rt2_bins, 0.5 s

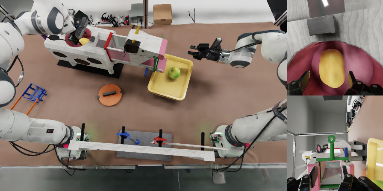R 509 -279 274, 25 97 0, -1 0 -100, 47. L 592 421 299, 18 -7 -98, -92 34 -20, 73. Camera -85 10 1040, 35 2 -94, 0 -100 -2

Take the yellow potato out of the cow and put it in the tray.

0 128 128 128 128 128 128 114 128 128 117 128 128 128 34
